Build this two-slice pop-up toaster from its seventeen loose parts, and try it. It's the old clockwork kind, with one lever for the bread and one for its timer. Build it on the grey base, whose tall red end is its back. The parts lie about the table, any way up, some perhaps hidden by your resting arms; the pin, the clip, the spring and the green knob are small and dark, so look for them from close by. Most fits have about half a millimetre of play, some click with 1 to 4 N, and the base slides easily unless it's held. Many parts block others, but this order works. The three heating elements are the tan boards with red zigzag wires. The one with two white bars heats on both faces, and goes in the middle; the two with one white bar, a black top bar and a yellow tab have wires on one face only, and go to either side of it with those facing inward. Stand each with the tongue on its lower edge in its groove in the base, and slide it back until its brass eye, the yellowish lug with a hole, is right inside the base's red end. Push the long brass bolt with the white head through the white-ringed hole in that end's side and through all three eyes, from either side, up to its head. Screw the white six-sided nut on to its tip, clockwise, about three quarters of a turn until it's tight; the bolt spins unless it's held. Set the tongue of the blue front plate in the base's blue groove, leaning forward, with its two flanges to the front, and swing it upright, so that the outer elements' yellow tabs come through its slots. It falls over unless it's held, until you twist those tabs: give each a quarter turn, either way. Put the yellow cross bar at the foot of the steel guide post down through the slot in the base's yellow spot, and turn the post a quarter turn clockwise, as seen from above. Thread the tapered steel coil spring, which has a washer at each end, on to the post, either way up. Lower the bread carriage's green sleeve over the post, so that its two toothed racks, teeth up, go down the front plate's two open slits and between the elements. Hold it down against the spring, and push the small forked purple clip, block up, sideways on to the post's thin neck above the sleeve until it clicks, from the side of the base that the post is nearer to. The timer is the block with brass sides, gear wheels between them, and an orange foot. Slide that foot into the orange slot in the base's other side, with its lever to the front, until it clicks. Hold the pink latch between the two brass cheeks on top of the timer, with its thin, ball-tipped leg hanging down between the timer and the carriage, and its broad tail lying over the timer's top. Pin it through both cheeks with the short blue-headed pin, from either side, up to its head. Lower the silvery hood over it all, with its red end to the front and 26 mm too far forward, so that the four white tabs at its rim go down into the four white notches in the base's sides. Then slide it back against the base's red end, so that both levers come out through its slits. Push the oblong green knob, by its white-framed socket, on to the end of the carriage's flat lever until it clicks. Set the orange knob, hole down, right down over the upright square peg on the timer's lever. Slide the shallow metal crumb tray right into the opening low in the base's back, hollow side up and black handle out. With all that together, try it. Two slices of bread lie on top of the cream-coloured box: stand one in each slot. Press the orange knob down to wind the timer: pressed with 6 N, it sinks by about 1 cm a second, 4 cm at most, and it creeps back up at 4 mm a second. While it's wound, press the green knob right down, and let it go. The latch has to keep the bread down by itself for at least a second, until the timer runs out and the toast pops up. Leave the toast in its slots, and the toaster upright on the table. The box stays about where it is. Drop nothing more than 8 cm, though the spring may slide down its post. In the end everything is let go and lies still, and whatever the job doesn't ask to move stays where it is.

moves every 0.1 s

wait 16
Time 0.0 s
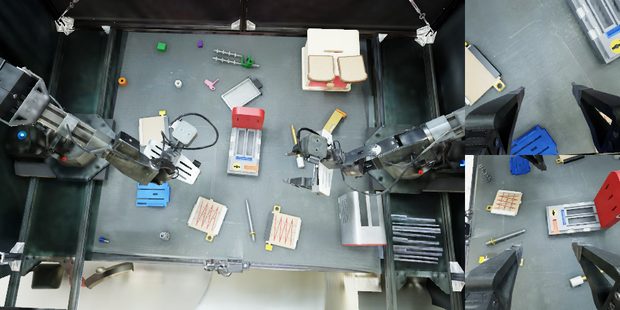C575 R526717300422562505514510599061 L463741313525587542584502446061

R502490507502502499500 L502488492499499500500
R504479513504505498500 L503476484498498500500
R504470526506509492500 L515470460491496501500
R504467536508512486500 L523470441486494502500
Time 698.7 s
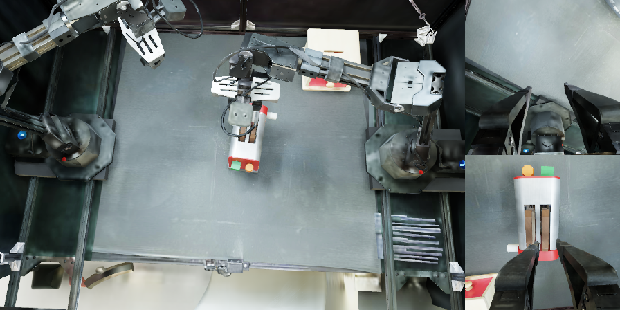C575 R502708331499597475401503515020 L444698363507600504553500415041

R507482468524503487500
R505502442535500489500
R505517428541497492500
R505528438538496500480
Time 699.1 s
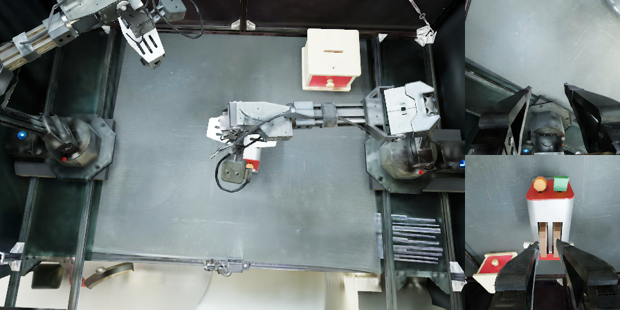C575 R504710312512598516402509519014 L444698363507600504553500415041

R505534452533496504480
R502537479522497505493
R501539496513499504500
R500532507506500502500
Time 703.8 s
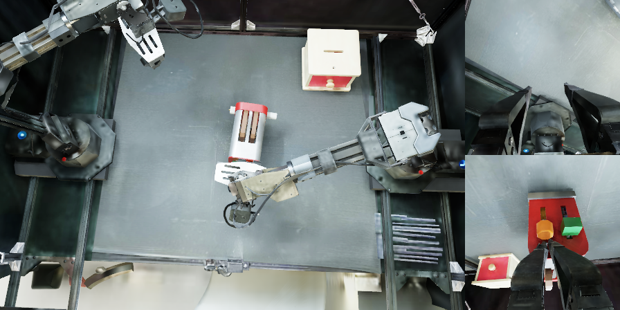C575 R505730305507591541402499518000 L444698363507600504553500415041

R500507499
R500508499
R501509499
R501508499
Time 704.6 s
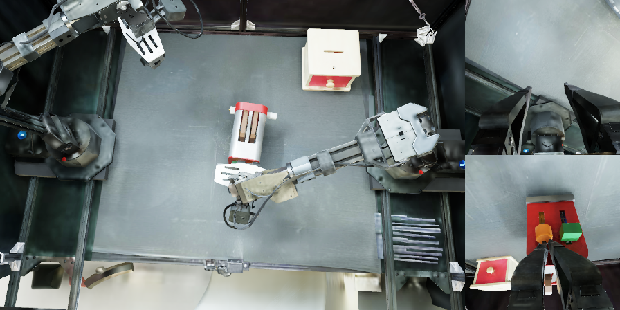C575 R505733305506591541402498518000 L444698363507600504553500415041

R502510500
R501511500
R502511500
R502512500
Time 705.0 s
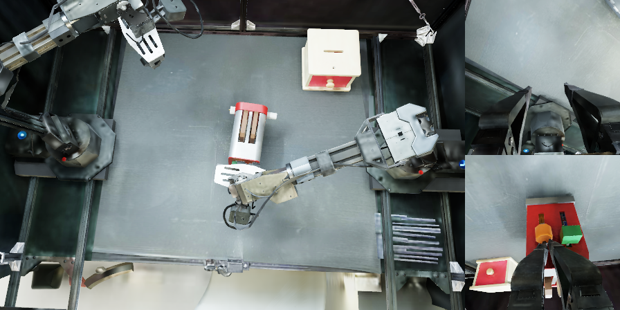C575 R505734305505591541402498517000 L444698363507600504553500415041

R502512501
R502512501
R502513501
R502513501
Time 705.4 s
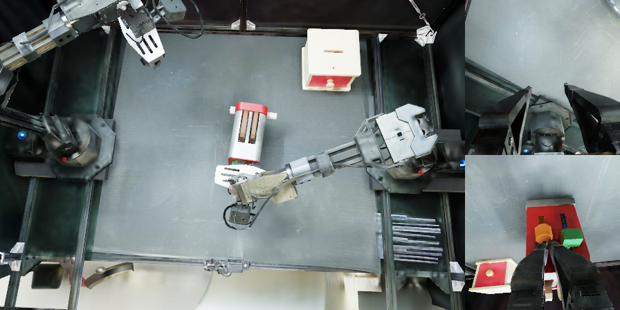C575 R505735305505591541402498517000 L444698363507600504553500415041

R502513501
R502513501
R502513501
R502513501
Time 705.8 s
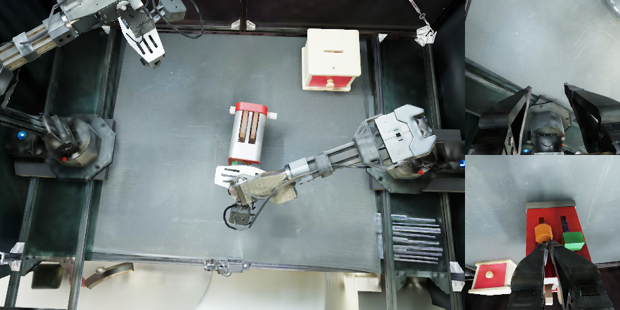C575 R505736304505591541402498517000 L444698363507600504553500415041

R502512500
R502513501
R502513501
R502511501
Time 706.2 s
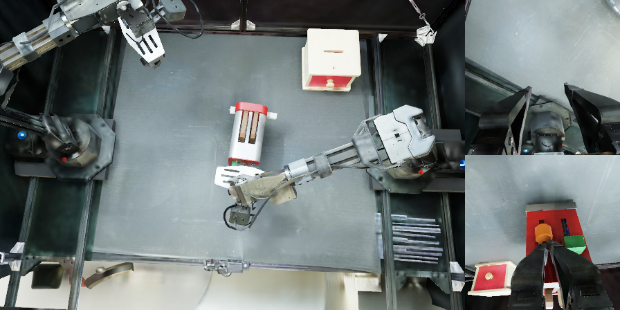C575 R505738304505591541402498517000 L444698363507600504553500415041

R502510500
R502509501
R502508501
R502508501
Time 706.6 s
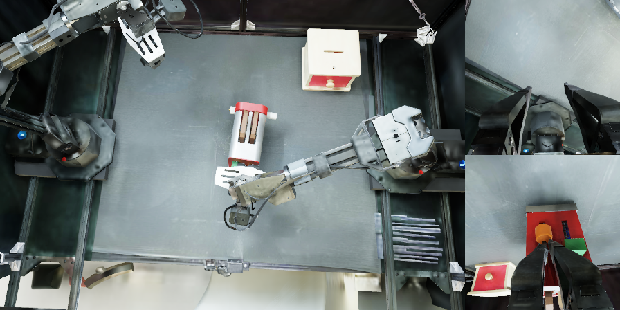C575 R505739304506591542401498517000 L444698363507600504553500415041

R502507501
R502506501
R502505500
R502504500
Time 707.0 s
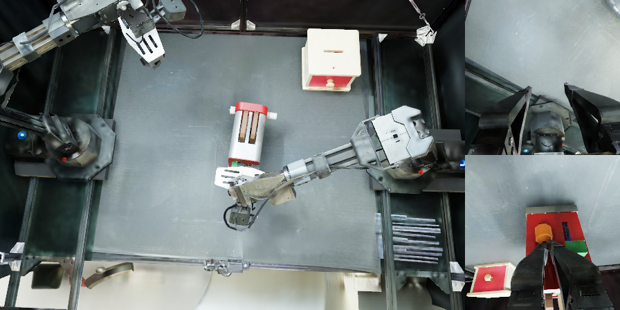C575 R505739304506591541401498517000 L444698363507600504553500415041

R502503500
R503503500
R502502500
R502502500
R501501500
hold
hold
R502501500
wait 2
R501486500
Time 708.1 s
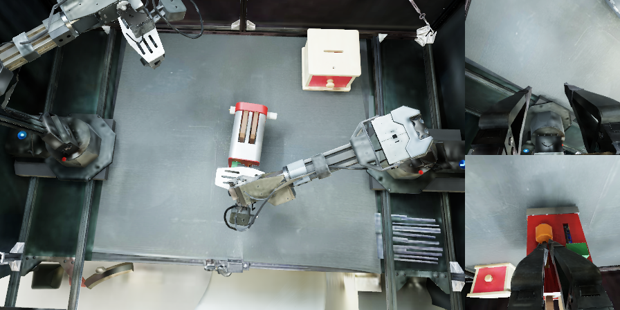C575 R505740304506591541401499517000 L444698363507600504553500415041

R501473501
R500461500
R497452500
R494455500499498503500
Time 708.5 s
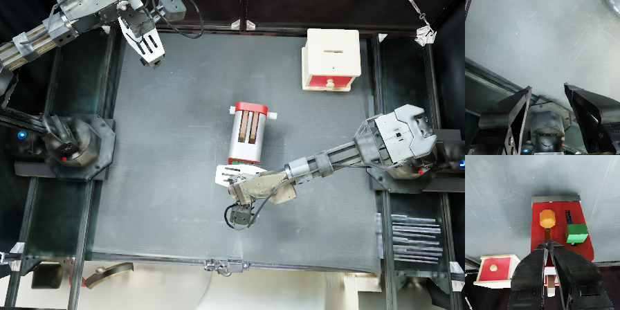C575 R506732304509590542402502518000 L444698363507600504553500415041

R492462500499498503500
R482476502500499503500
R472485504500499503500
R473501506
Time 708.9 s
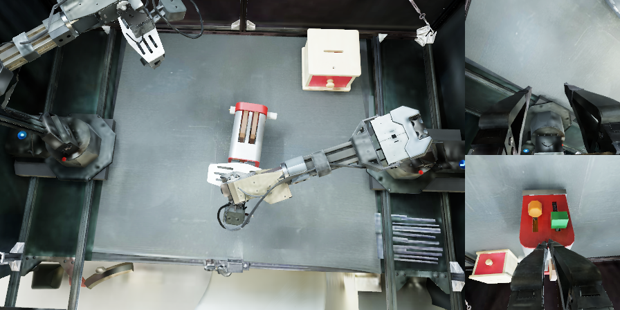C575 R500726304508591541401501516000 L444698363507600504553500415041

R479511507
R487513506
R492512504
R494511503
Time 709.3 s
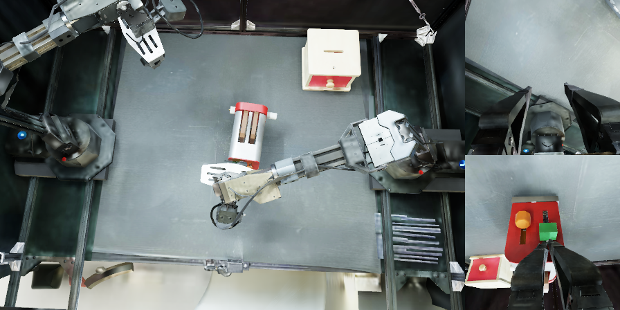C575 R497731305507591541401501516000 L444698363507600504553500415041

R497513504
R498514504
R498514504
R499516504
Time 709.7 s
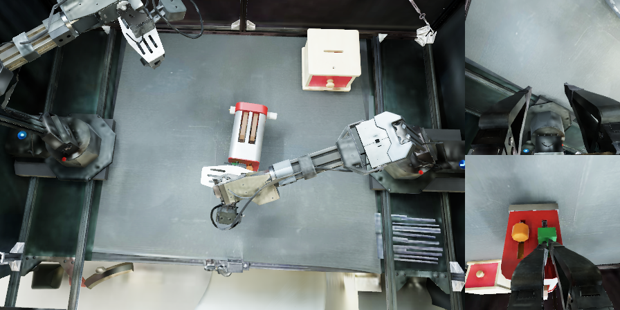C575 R496737305507591541401500516000 L444698363507600504553500415041

R499517504
R499517504
R499518504
R499511504
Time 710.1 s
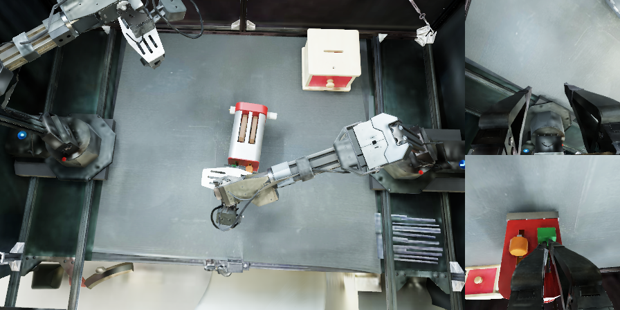C575 R496741304506591541401499516000 L444698363507600504553500415041

R499508505
R500500504
R500492504
R500485505
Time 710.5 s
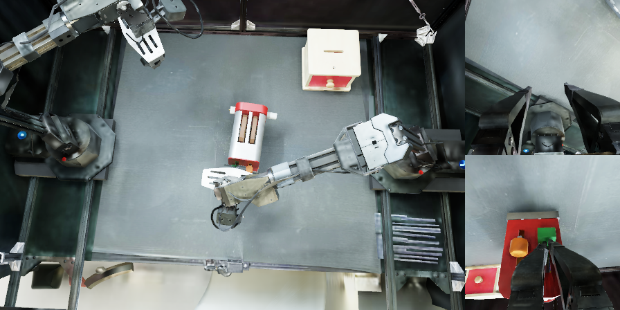C575 R496741304506591542401499516000 L444698363507600504553500415041

R500478505
R497468501
R495458496
R494458489499500503500
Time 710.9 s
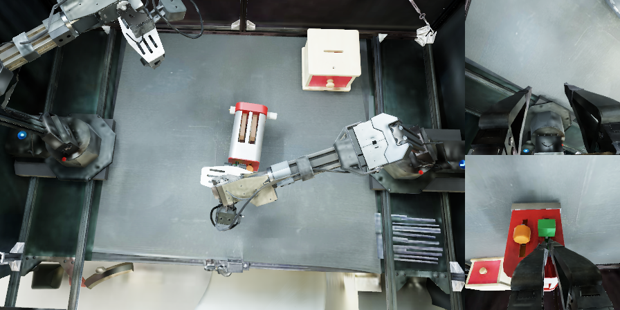C575 R497735304510590542402502517000 L444698363507600504553500415041

R494462482499500503500
R494466476499499503500
R495472473499498502500
R497482482
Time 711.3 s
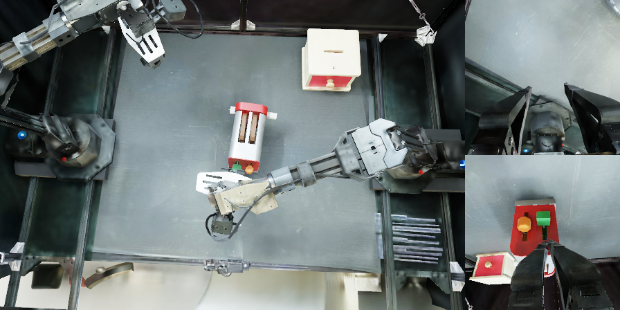C575 R495726298509591541402501518000 L444698363507600504553500415041

R498489491
R497492497
R497493499
R497493499
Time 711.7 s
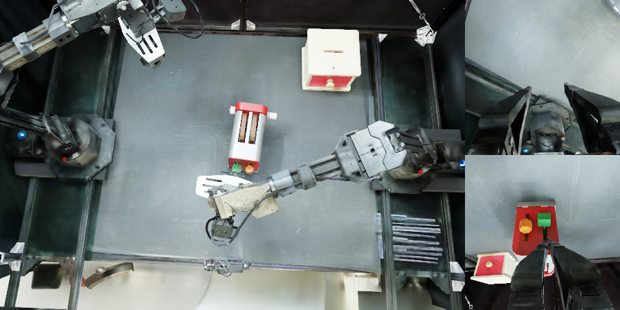C575 R495725296508591541402501517000 L444698363507600504553500415041

R497493499
R498493499
R498493499
R498493499
R498493499
R497493500
R498493499
R498494499
R498495500
R499495500
R499495500
R499495500
R499495500
R499495500
R499495500
R499496499
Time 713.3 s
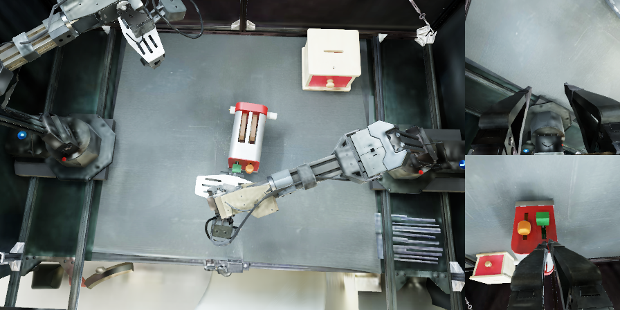C575 R495724296508591541401500517000 L444698363507600504553500415041

R500497499
R500497500
R500497499
R500498499
R500498500
R500498500
R500497499
R500497500
R500498500
R500497499
R500497500
R500497499
R500497499
R500497499
R500497500
R500498499
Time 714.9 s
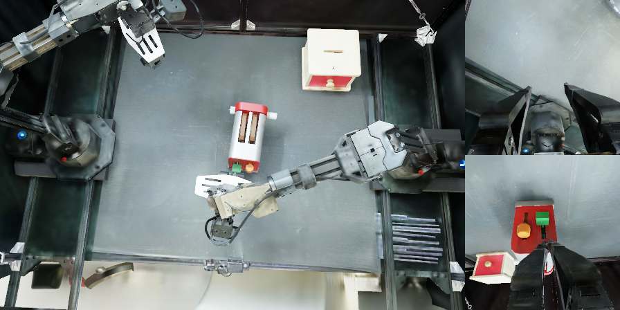C575 R495724296507591541401500517000 L444698363507600504553500415041

R500497499
R500498500
R500498500
R500497500
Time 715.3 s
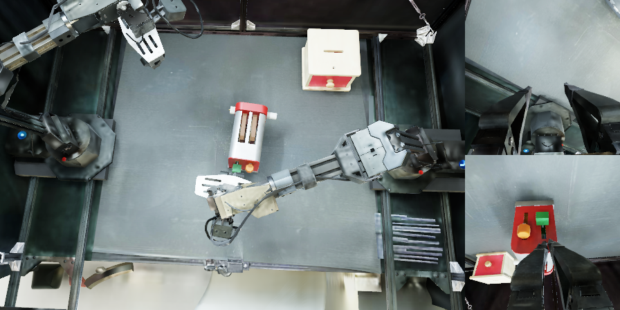C575 R495724296507591541401500517000 L444698363507600504553500415041

R500498499
R500497500
R500498500
R500498499
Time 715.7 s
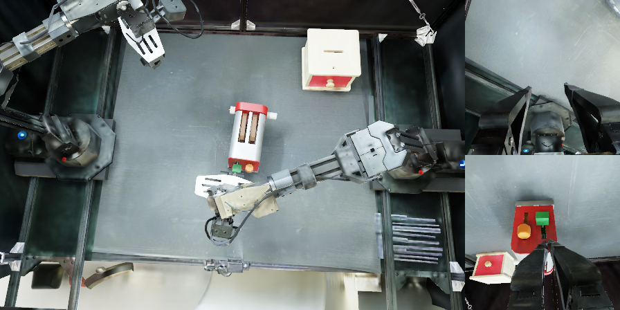C575 R495724296507591541401500517000 L444698363507600504553500415041

R500498500
R500498500
R500497500
R500498500
R500498499
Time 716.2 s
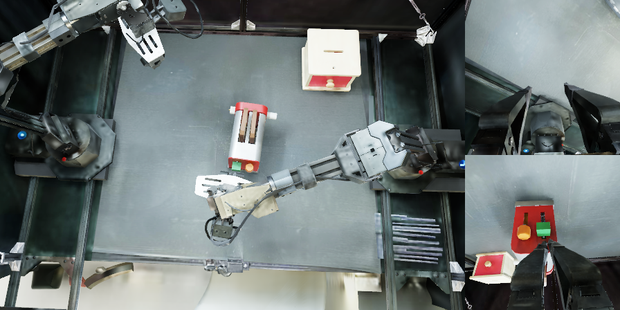C575 R495724296507591541401500517000 L444698363507600504553500415041

R500498500
R500497499
R500497499
R500498499
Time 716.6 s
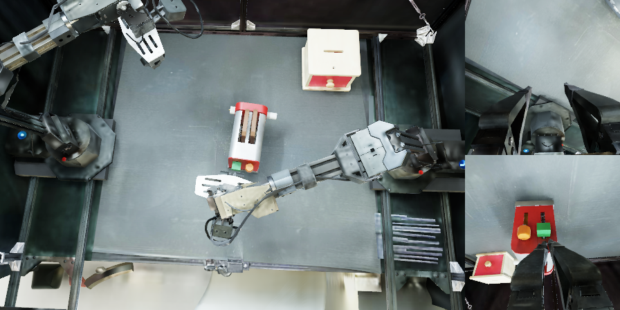C575 R495724296507591541401500517000 L444698363507600504553500415041

R500497500
R500498499
R500497499
R500498500
R500491498500500501540
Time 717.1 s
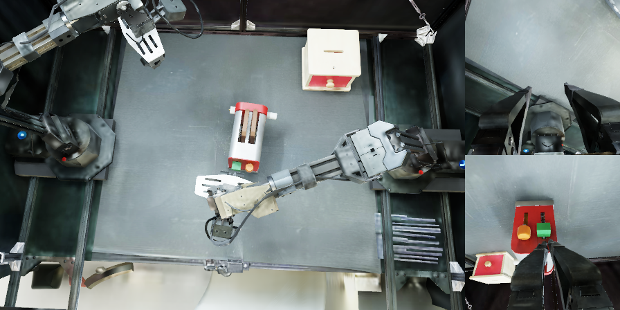C575 R495724296507591541401500517000 L444698363507600504553500415041

R499483495500500501540
R499478493500500501540
R499478491500499501530
R499482491500499500517
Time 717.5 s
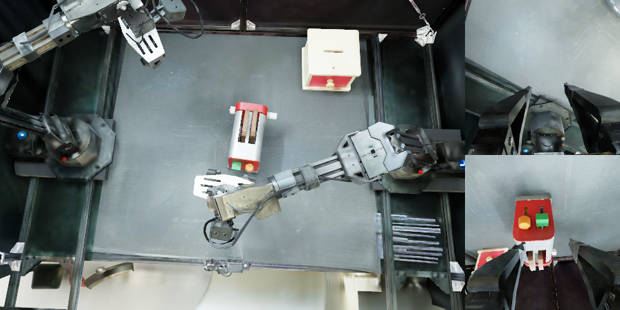C575 R494716294506591541401499517057 L444698363507600504553500415041

R500484492500500499507
R499484493
R499484492
R500492494
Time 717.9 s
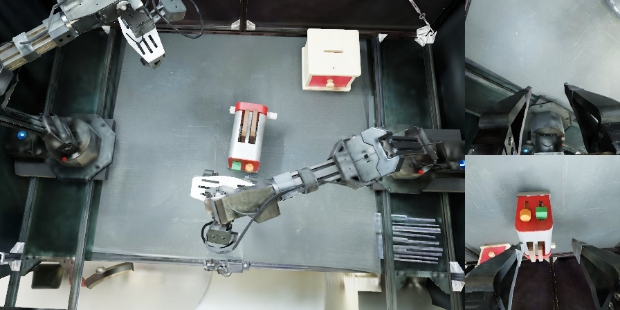C575 R494709292506591541402499517060 L444698363507600504553500415041

R500498496
R499503498
R499504499
R500504499
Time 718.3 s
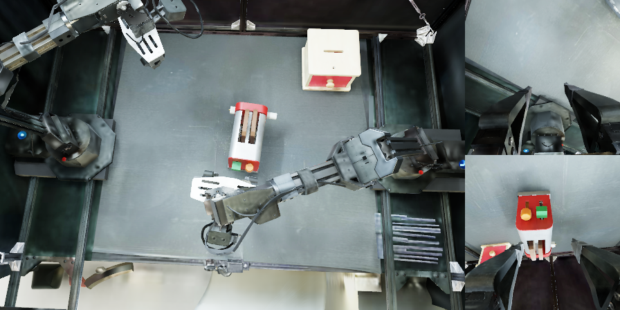C575 R494708292506591541402499517060 L444698363507600504553500415041

R500504499
R500504499
R500504499
R500504498
R500504499
R499504499
R499504499
R499505499
R500505499
R500504498
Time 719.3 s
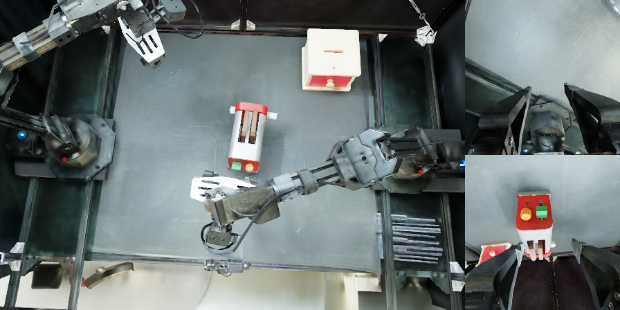C575 R494708292506591541402499517060 L444698363507600504553500415041

R500504499
R500504499
R500504499
R500505499
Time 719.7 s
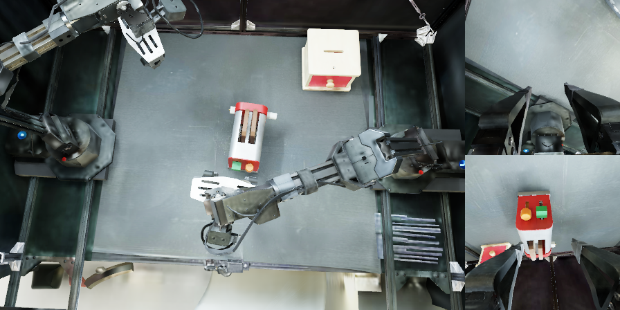C575 R494708292506591541402499517060 L444698363507600504553500415041

R500504499
R500504499
R500504499
R500504499
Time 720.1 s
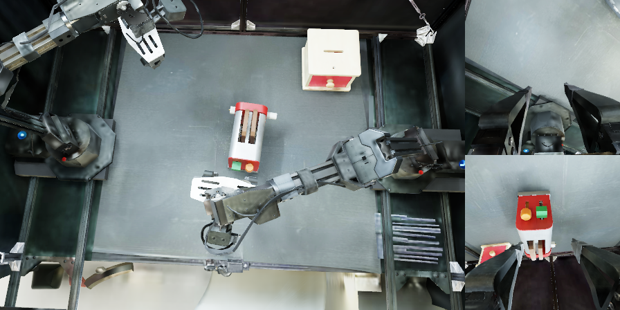C575 R494708292506591541402499517060 L444698363507600504553500415041

R500504499
R500504499
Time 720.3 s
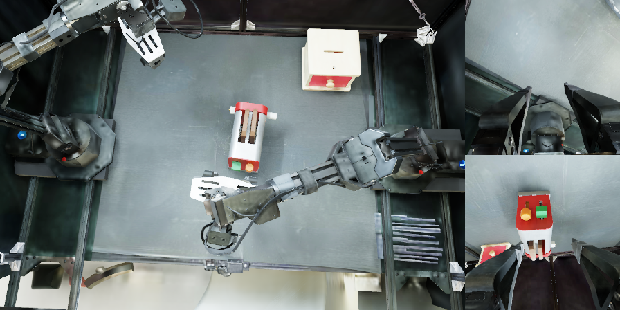C575 R494708292506591541402499517060 L444698363507600504553500415041

done
